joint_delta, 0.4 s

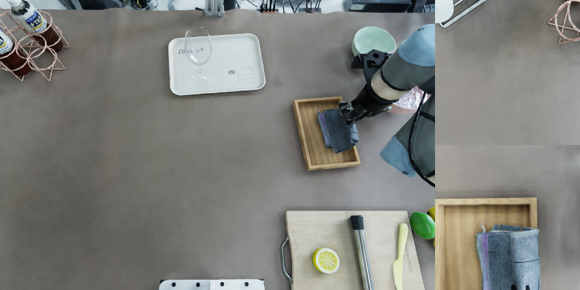R joints 51 -71 96 -83 122 44, 528 -386 90, 0 0 -100, 8 -100 0, 9. L joints -90 -98 -88 -83 -138 -12, 539 793 231, -4 -5 -100, 22 -97 4, 87. Camera 199 -6 791, 34 -1 -94, -1 -100 1

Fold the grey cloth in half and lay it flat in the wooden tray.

R481521497493490519491
